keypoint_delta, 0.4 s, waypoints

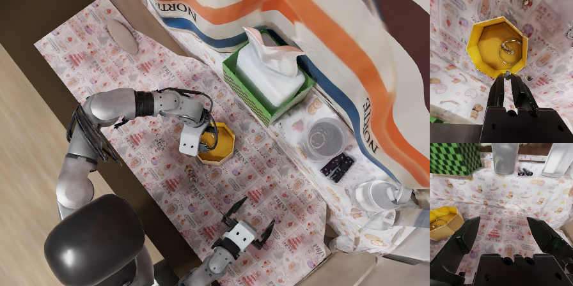R 110 950 3, 63 28 73, 76 0 -65, 82. L -25 990 228, 17 98 -2, -94 17 30, 12. Camera 1072, 0 98 19, 100 0 0

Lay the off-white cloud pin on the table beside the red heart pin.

R500500500 L488500521490500507484504516
